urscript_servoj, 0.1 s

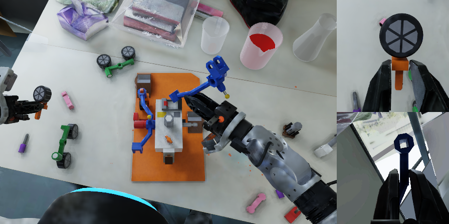R joints -49 -83 53 -25 -77 3 -14, 308 -54 220, 53 84 -10, -76 52 39, 10. L joints -15 89 0 13 -81 64 -27, 278 323 106, 50 -28 -82, -9 -96 27, 18. Camera 83 -44 682, 37 6 -93, 16 -99 0
servoj([-0.8492, -1.4482, 0.9242, -0.4448, -1.3391, 0.0516, -0.2372]) # right
rq_move(223) # right
servoj([-0.2686, 1.5513, -0.0056, 0.2302, -1.4111, 1.1197, -0.4786]) # left
rq_move(200) # left

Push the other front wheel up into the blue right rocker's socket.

rq_move(255) # right
servoj([-0.1256, 1.3474, 0.2564, -0.0313, -1.6980, 0.9620, -0.1469]) # left
rq_move(241) # left
